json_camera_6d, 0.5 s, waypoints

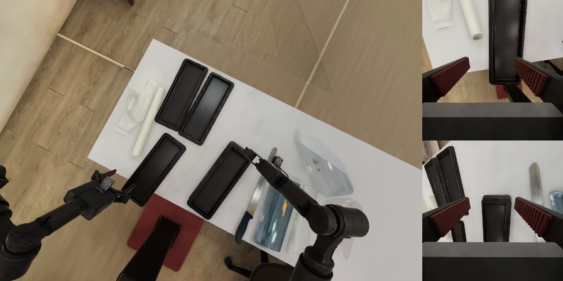R 159 60 755, -19 -29 94, 74 58 33, 84. L -329 146 770, 15 -15 98, 80 60 -3, 83. Camera 885, 1 -7 -100
{"right": {"position": [0.159, 0.060, 0.755], "rotation": [0.642, -0.760, -0.105, 0.742, 0.581, 0.333], "gripper": 0.084}, "left": {"position": [-0.329, 0.146, 0.770], "rotation": [0.577, -0.790, -0.208, 0.803, 0.595, -0.032], "gripper": 0.083}}

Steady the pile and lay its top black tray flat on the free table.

{"done": true}
